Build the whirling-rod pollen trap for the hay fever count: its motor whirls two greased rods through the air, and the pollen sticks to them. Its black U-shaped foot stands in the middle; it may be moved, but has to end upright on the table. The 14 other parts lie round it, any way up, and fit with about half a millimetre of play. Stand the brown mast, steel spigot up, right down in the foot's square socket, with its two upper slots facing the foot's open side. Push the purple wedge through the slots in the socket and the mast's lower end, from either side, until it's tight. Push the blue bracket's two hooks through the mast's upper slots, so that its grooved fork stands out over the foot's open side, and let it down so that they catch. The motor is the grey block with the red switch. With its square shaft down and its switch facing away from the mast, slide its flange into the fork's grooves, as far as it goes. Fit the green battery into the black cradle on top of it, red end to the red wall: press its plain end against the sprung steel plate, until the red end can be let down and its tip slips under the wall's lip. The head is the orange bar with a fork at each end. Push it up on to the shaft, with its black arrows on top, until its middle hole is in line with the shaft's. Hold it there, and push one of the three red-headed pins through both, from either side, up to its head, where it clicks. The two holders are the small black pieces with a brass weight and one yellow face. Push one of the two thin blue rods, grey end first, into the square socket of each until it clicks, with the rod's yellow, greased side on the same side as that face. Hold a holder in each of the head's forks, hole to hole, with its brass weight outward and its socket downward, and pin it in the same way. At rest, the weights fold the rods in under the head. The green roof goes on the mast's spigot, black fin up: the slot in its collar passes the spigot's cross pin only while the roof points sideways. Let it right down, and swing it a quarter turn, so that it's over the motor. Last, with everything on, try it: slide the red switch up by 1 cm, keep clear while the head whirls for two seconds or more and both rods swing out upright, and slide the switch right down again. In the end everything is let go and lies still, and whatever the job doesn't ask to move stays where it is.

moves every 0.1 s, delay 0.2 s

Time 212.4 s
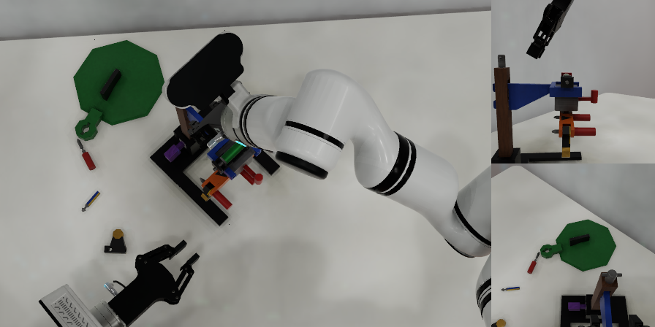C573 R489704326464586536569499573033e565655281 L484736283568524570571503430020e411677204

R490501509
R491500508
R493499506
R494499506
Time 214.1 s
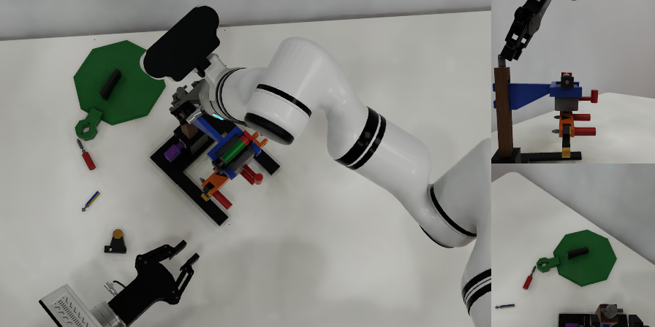C573 R483705333464586535569499572033e559651283 L484736284568524570571503430020e411677204

hold
R498509502
R495517504500501500500
R494518504
R494515503
R494513504
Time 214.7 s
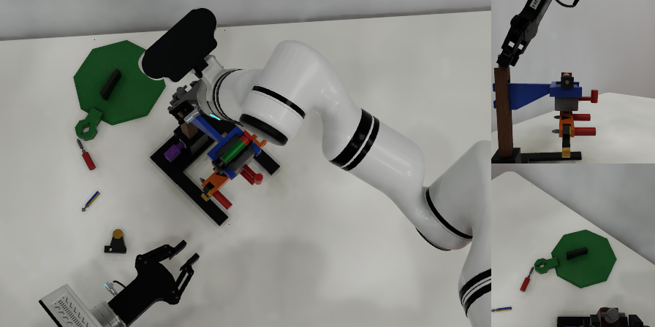C573 R482709335464586536570499572033e558652282 L484736284568524570571503430020e411677204

R493513504
R496508502500500500467
R498503500500500500467
R499500500501500500479
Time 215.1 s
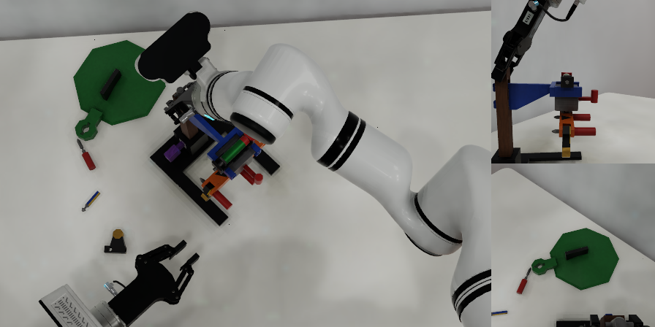C573 R480714337464586536570499572027e555653281 L484736284568524570571503430020e411677204

R500500500501500500481
R500500500500500500481
R500500500500500500481e501496502
R503500503500505499490
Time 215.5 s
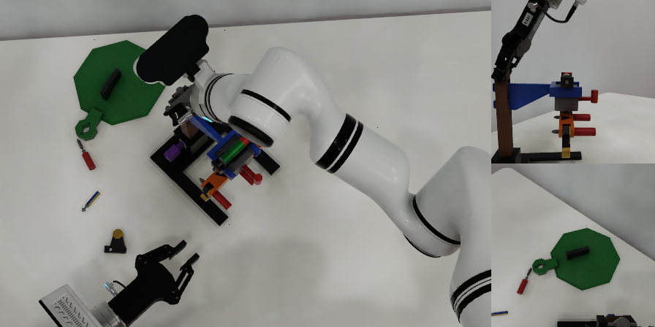C573 R479715336464586536570499572020e555653281 L484736284568524570571503430020e411677204

R506499506499511499490
R508499507500513499490
R509499506500513499490
R509499505501512499490
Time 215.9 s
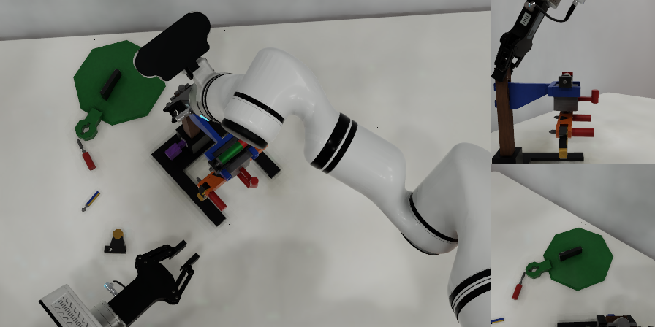C573 R480715338468587538577500564020e554652281 L484736284568524570571503430020e411677204

R508499505501511499490
R507499505501511499490
R508499505500511499490e495492503
R508499505500511499490e496491503
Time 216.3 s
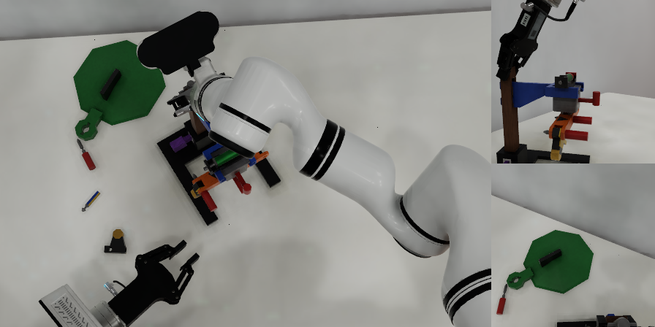C573 R484715339476587543587500549020e551652281 L484736284568524570571503430020e411677204

R510499506501512500490
R511499505501512499490
R509499504501511499490
R508499503500511499490
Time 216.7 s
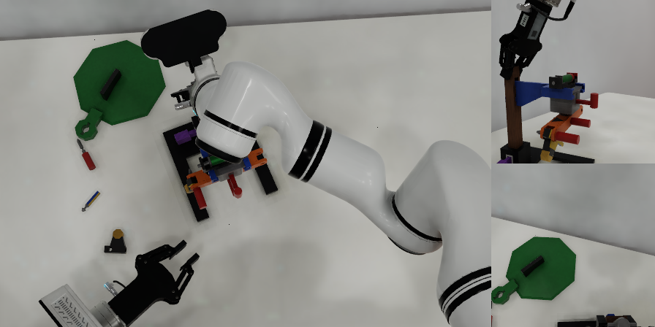C573 R486715341482587546593500536020e549650281 L484736284568524570571503430020e411677204

R509499504500511499490
R510499503501511499490e494491502
R511499503501512499490e494490502
R511499503500512499490
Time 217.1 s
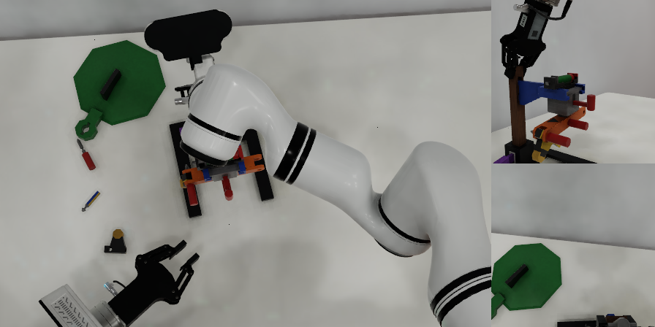C573 R489715342491587549598500519020e545649280 L484736284568524570571503430020e411677204

R511499503500512499490
R511499502500511499490
R511499502500512499490
R511499501501512499490
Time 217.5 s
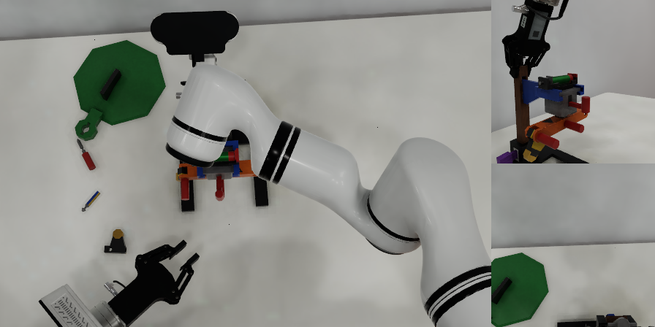C573 R492715342498587550600500504020e543646280 L484736284568524570571503430020e411677204

R511499501501512499490
R510499500500511499490e490489499
R510499500500512499490e489487498
R505499500500505499490
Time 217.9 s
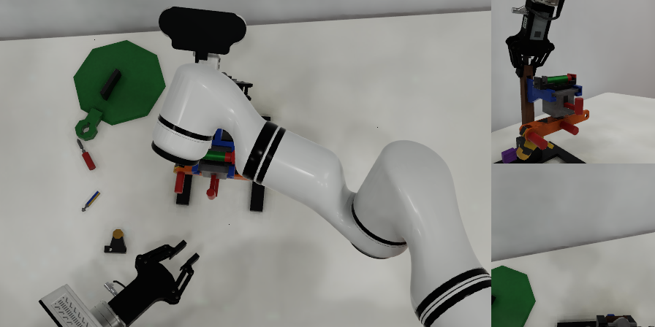C573 R496715343506587549599500488020e539644279 L484736284568524570571503430020e411677204

R501500500500498499490
R500500500500498500515
R502500501500500500515
R502500501500500500513
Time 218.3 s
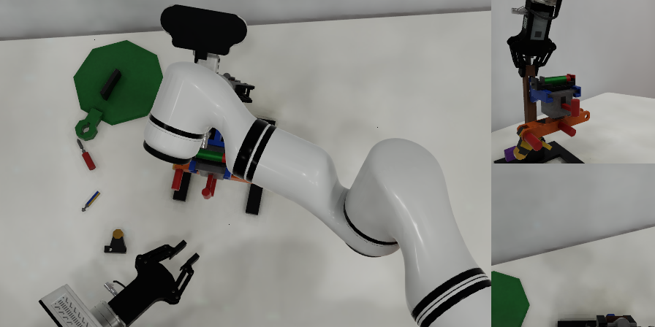C573 R497715342510587549598499481020e536642279 L484736284568524570571503430020e411677204

hold
hold
hold
hold
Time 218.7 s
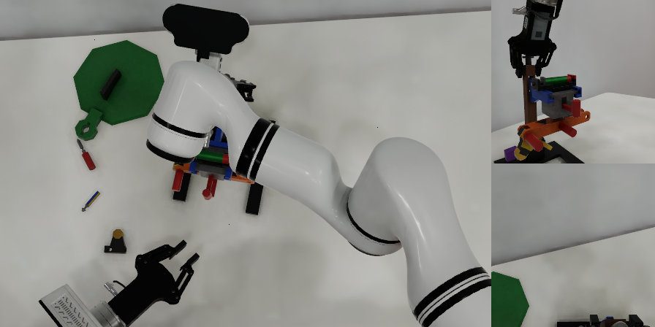C573 R498715343510587549598499482033e537642279 L484736284568524570571503430020e411677204

R499491494
R498482489
R497477488
R497476489
R498485494
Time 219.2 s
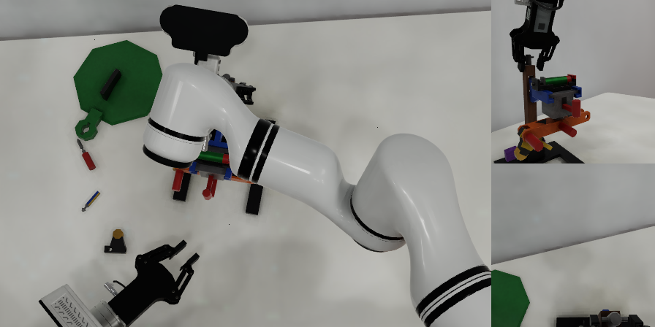C573 R498710340510587549598499481033e538641280 L484736284568524570571503430020e411677204

R499495498
hold
Re500495501
Re500495501
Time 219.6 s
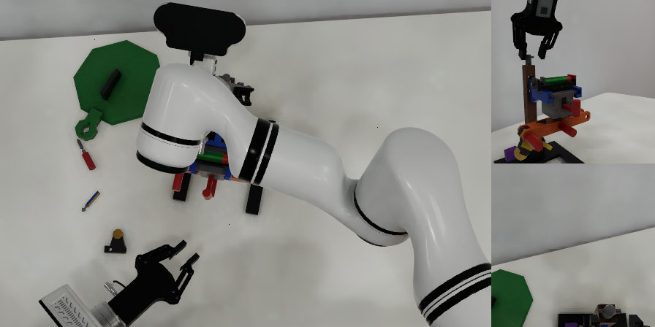C573 R497705338510587549598499482033e538639281 L484736284568524570571503430020e411677204

R498498501
hold
hold
hold
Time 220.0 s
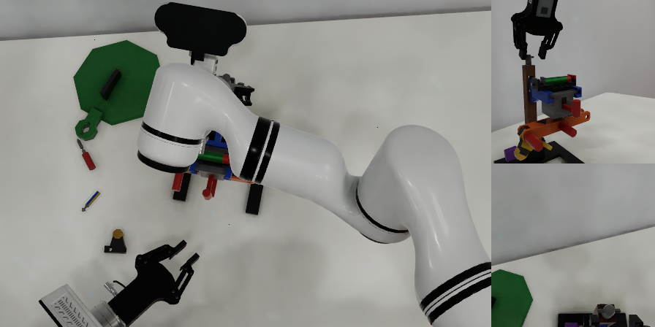C573 R497705338510587549598499481033e539638281 L484736284568524570571503430020e411677204

hold
hold
hold
L495503499493497502535
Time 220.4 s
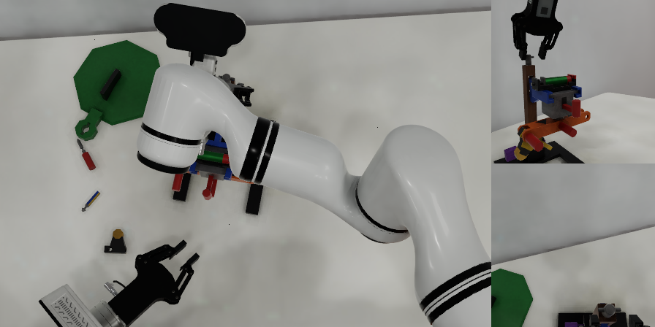C573 R497706337510587549598499482033e538638281 L484736284568524570571503430020e411676204

L489505498486494504535
L482507495483493505523
L478510494483492506505
L477510495483492506500
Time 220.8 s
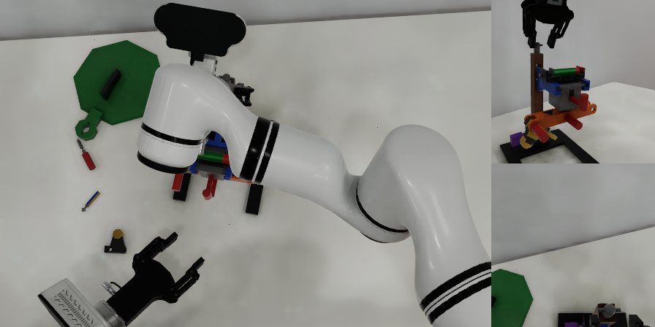C573 R497706337510587549598499481033e538638281 L482737284563535569575497434051e407673200

L479510494483491506500
L479510495484491506500
L480510494484490505500
L479509495485490506500
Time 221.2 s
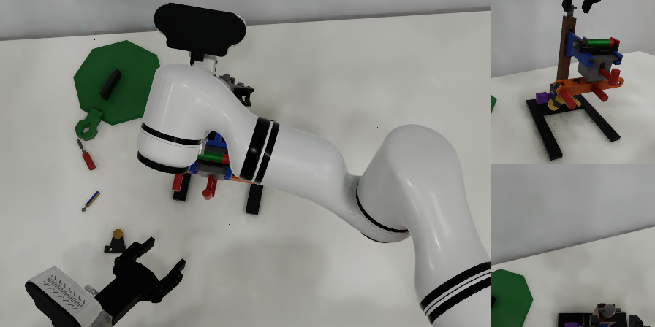C573 R497706337510587549598499481033e538638281 L473741282551556565583489445054e402666195

L481508494485490506500
L482508494485489506500
L483508494486489506500
L484508495486488506500
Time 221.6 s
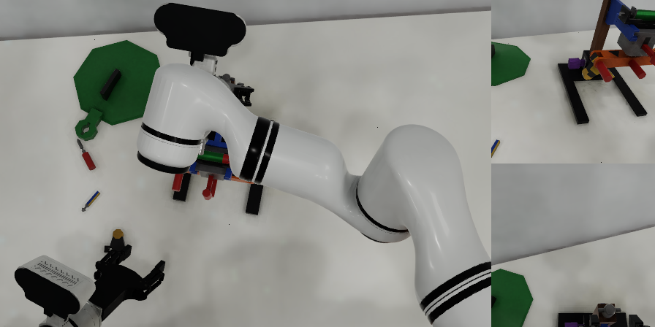C573 R497706337510587549598499481033e538638281 L464745281535574558591487461054e403665192

L484507496487488506500
L493503498493494503500
L494502499495495503500
L490504498493493504500
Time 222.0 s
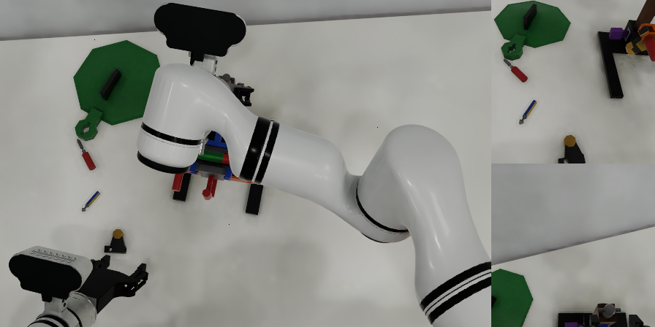C573 R497706337510587549598499481033e538638281 L457748279519586547597490479054e408670193

L492503500493493504500
L497501501496496502500
L498500501497496502500
L495501499496495503500
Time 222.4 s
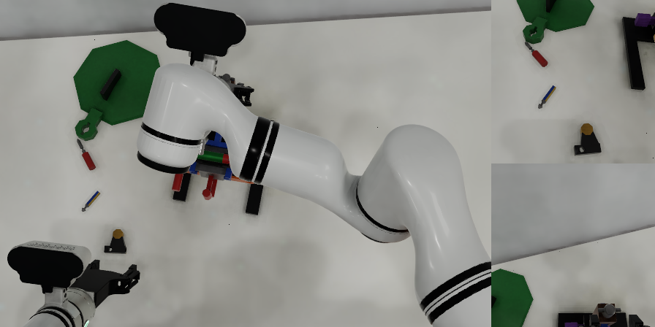C573 R497706337510587549598499481033e538638281 L453750278511591540599494488054e410674196

L495501500496495503500
L495502500496495503500
L496502500496496503500
L499501501498498501500
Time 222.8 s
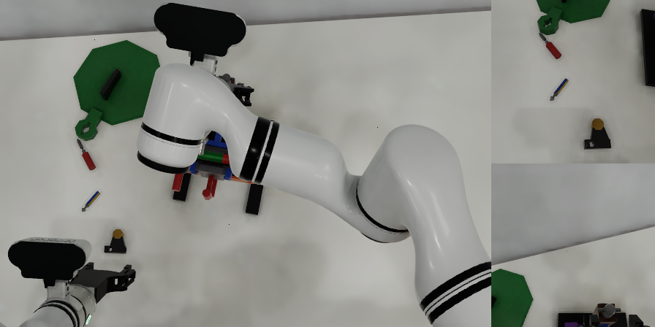C573 R497706337510587549598499481033e538638281 L450751277504593535600498495054e413677199

hold
hold
hold
hold
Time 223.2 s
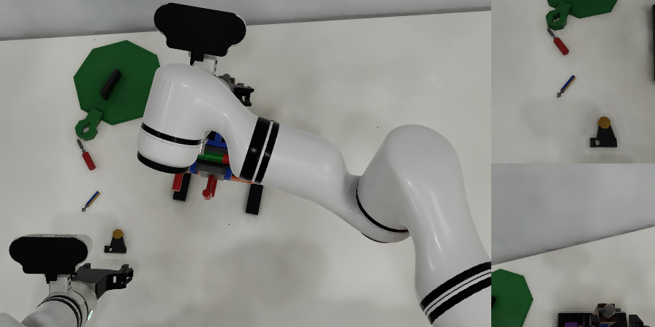C573 R497706337510587549598499481033e538638281 L449751277501594533600499498054e414678202

L501506510
L501511518
L502509519
L503509515
L502510511
L502509508
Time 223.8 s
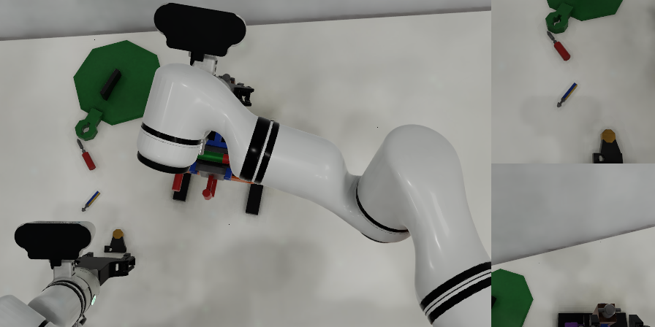C573 R497706337510587549598499481033e538638281 L449755283501594533600499499054e415680206

L502505505
L502505504
L501506503
L500506503
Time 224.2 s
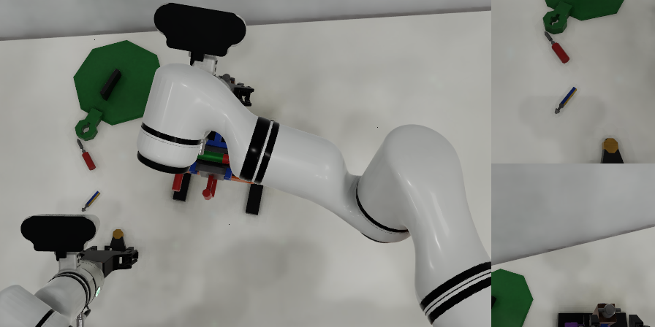C573 R497706337510587549598499481033e538638281 L449758286501594533600499499054e416680209

L500506503
L501506503
L502503502500501500460
L501500501500501500460
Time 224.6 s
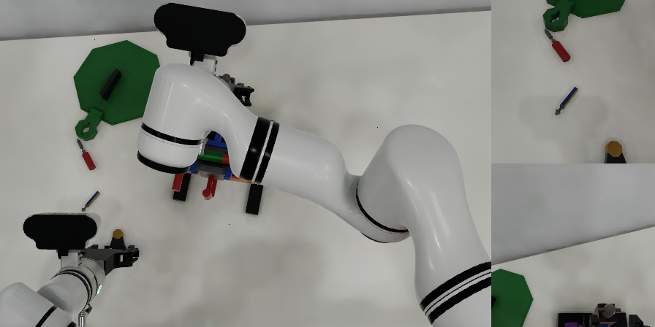C573 R497706337510587549598499481033e538638281 L449761287501594533600499499054e417681209

L501499500500500500460
L500500500500500500466
L500500500500500500466
L500500500500500500466
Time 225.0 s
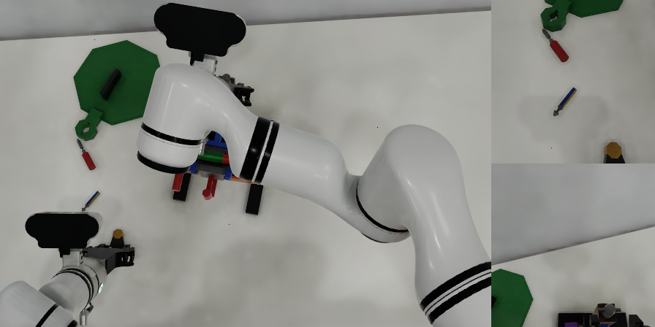C573 R497706337510587549598499481033e539638282 L450761287501594533600499498035e417681210

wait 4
R502500492497493502491 L500487500
R504499484493486505491 L500474500
R511501478492484506494 L500481501501522508490
R513501476493485506500 L499495500500544515490
R512502472493484506500 L496499501500550518490
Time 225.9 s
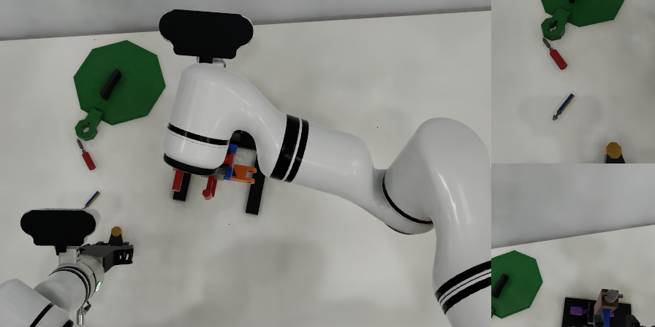C573 R496705333499590544600503496026e547640284 L450756287502594533600501492035e414679212

R512502473494484507500 L492498504502550519490
R512504473495484507500 L495498503502550518490
R512505472495484508500 L494497505501550518490
R511506472496484508500 L504493507506534508490
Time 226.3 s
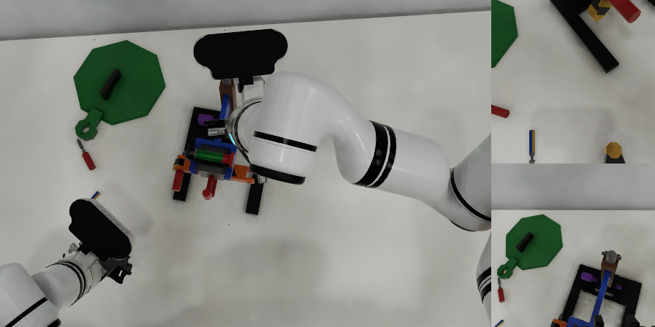C573 R499706321481592534597513520026e565646285 L451756286502595532566523428035e403669224

R512507473496485508500 L513489509510518496490
R511509473496485509500 L522489502510514492490
R511511474497485510500 L525488501510513493490
R511514475498485510500 L529486503511513493490
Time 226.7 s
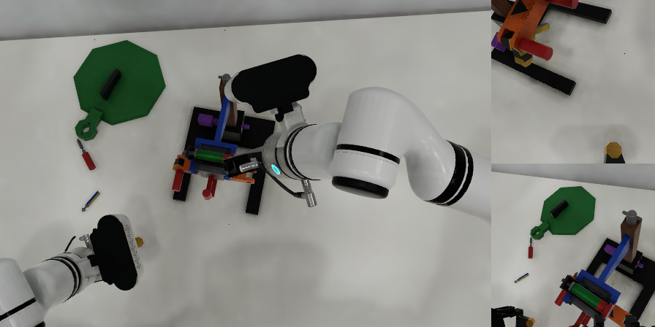C573 R502708309463590522587525543026e581652280 L455753288512591539526535410035e397661229

R510515475498485510500 L529486503512513493490
R510518477498486510500 L529486503512512493490
R509520479498487511500e522520466 L529486502512512494490
R509524482498488511500e516520466 L530486502513512494490
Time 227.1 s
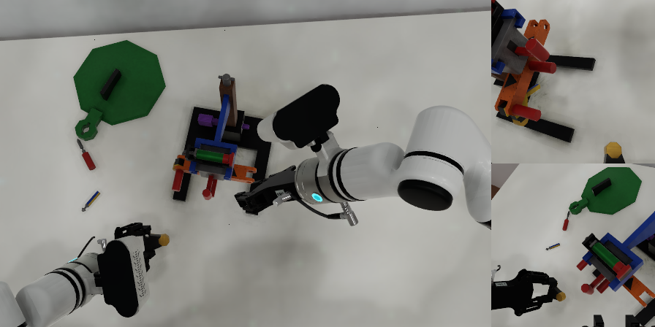C573 R505712300448585511571536560026e594659271 L465748289527583548514546412035e396660225

R506525483497488512500 L530487502513511494490
R505525487498488512500 L530487502513511494490
R504525491499488512500 L530486502514511494490
R501515495498494508500 L518492501508506496490
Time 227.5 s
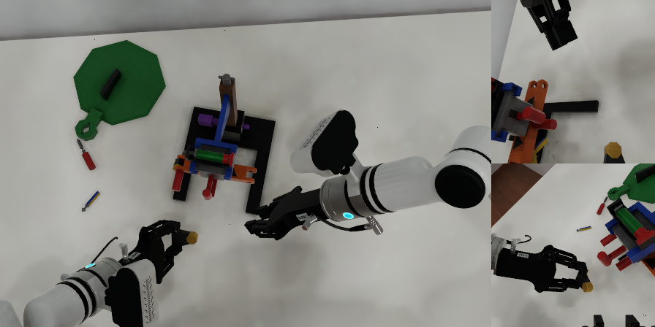C573 R508722291433574496546546576026e601666258 L479741290545569557503563422035e397663220

R500505498497500503500 L516494500507505496490
L518492502509506497490
L519491501509505497490
L513494501505503497490
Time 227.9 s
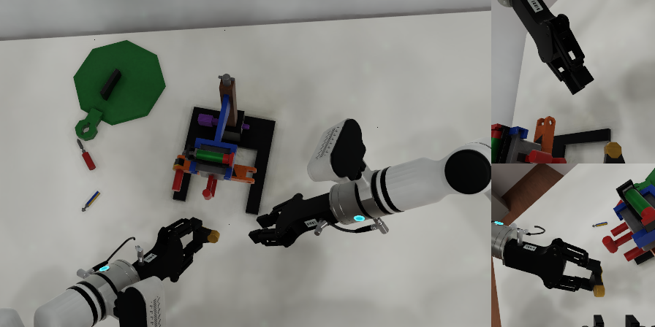C573 R508727289427568490535550579026e600669255 L487737290555558561499573432035e399666217

L510496500504503497490
L509496501505503498490
L509495501505503498490
L508496501505502498490
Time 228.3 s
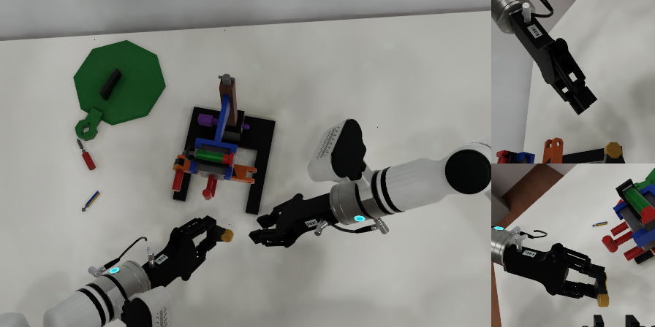C573 R509727289427568489535550579026e600669255 L492735291560551562498578438035e401668215

L507496501504502499490
L508496500504502499490
L508496500504503498490
L505498500502501498490
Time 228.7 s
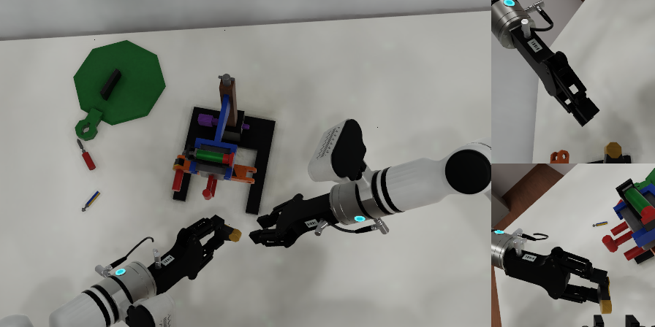C573 R509727289427568489535550579026e600669255 L495734291563545563497583444035e403670214

hold
hold
hold
hold
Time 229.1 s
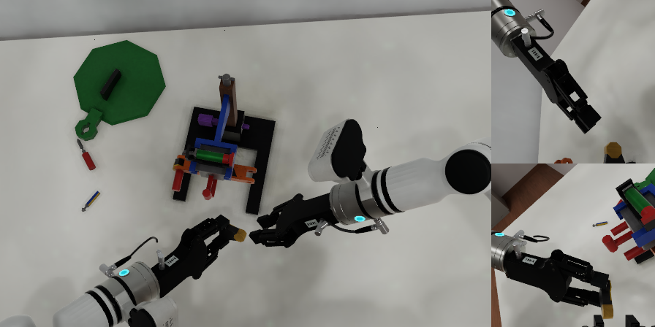C573 R509727289427568489535550579026e600669255 L497733291565542563498584446035e404671213

R493506499
R487512498
R487511497
R488508499
R490507500
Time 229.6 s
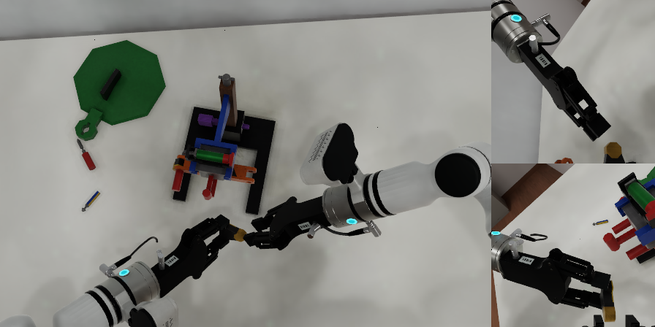C573 R506729289427568489536551579026e598670255 L497733291565542563498584446035e404671213

R491506499
R495504500
R496503500
R495504500
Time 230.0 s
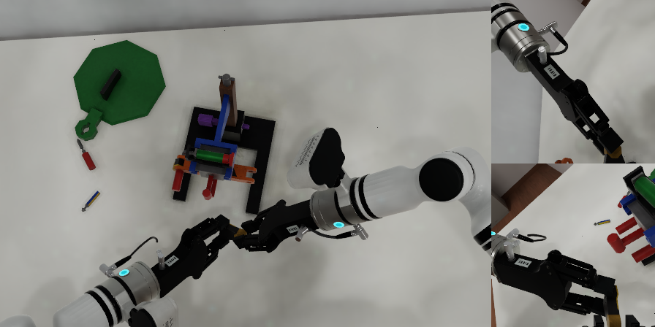C573 R503732288427568489535551579026e596672255 L497733291565542563498584446035e404671213

R494505499
R494505500
R495504500
R497502500501500500474
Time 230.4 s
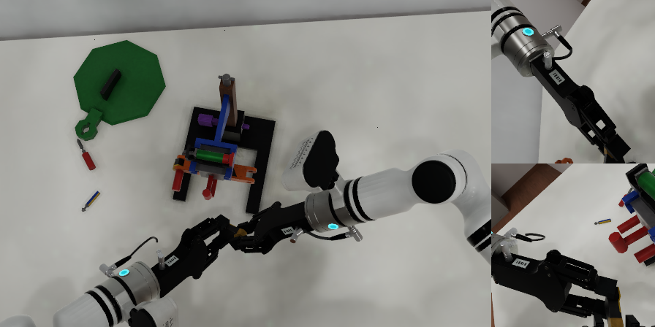C573 R501734288427568489535551578026e594673255 L497733291565542563498584446035e404671213

R498501500501500500474
R499500500501500500486
R499500500500500500489
R499500500500500500489
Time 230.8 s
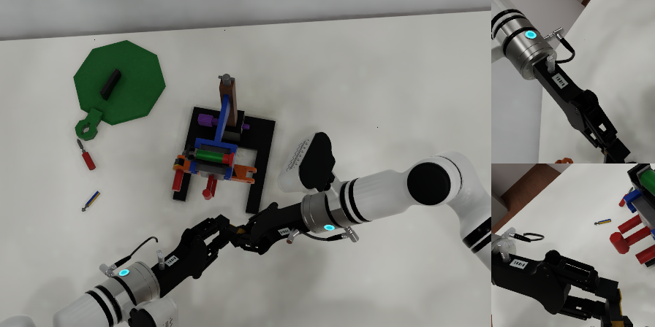C573 R500735288427568490536550579012e594673255 L497733291565542563498584446035e404671213

R500500500500500500489
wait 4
L500500500500500500514
L500500500500500500510
L493495493500500500508
L487491486
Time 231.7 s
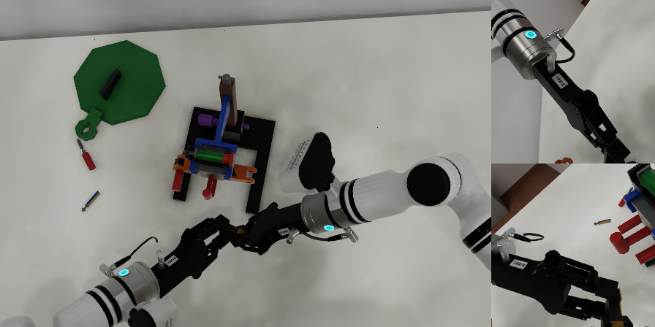C573 R500735288427568490536550579012e594673255 L497733291565542563498584446039e404671213

L481492483
L480492483
R508500501 L482498492501503509478
R517500502 L485505502502506517478
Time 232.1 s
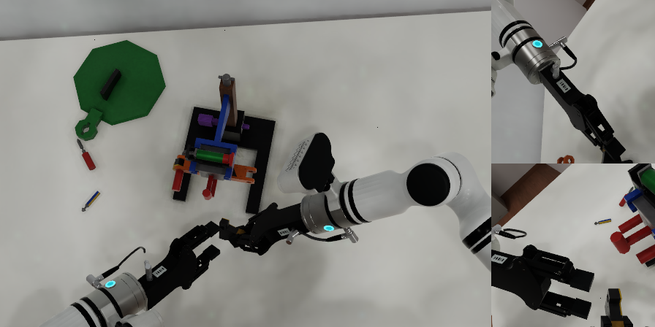C573 R500735288427568490536550579012e594673255 L493729287565542563499584446044e401668209

R526501503 L484508509503509519486
R529501504 L482508511504510519500
R519501503 L480508513503510519500
R507501501 L481507512503510518500
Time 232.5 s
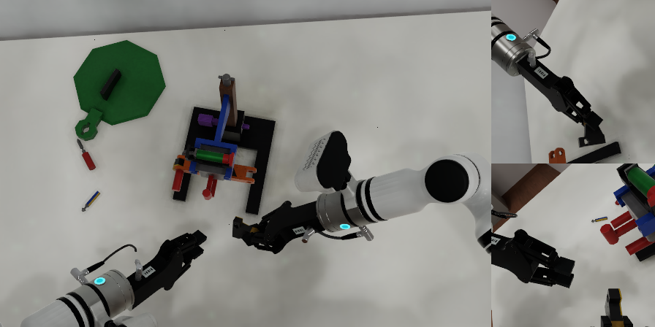C573 R506735289427567490535550579012e597672253 L487730286562553559477583450023e395659217

L480506514503510518500
L481506513502510518500
L482505515503511517500
L482504515503512516500
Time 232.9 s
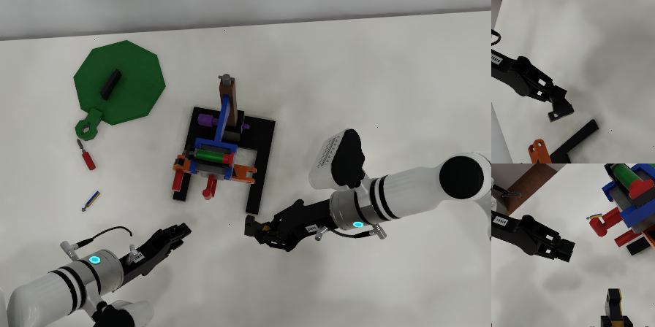C573 R509735289427568490536550579012e598671253 L480734290555566552450575457022e392648234

L481505515502512516500
L481504517502513516500
L483503517502513515500
L485502517501513514500e515481521
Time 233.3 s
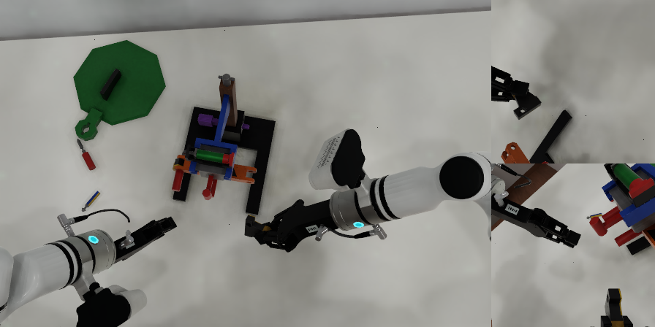C573 R510735289427568490536550579012e598671253 L473738293547576544428562469022e397636250

L485504514499512513500
L483506513498510512500
L483506512498511512500
L484507511497511512500
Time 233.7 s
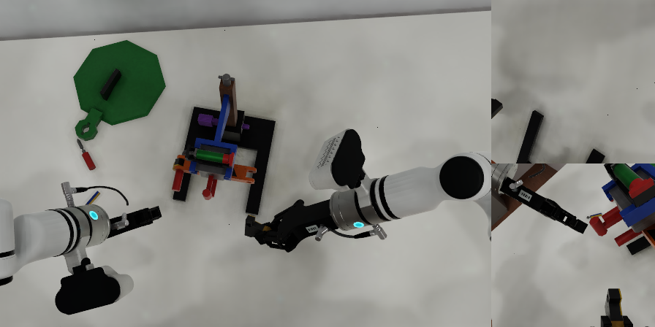C573 R510735289427568490536550579012e598671253 L466740299539585536412546487022e404628259

L485507510497512512500
L485507510497513512500
L484507509496513511500
L485506510496513511500e507516504
